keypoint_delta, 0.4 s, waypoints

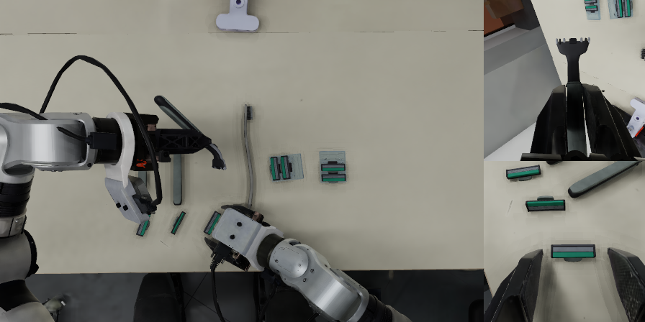R -40 830 54, -70 62 36, 47 1 88, 52. L -55 620 142, 80 58 12, -59 77 22, 13. Camera 852, 0 98 19, 100 0 0

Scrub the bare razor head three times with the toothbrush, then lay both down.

R498473513512485576559483550 L500500500507490497492509503
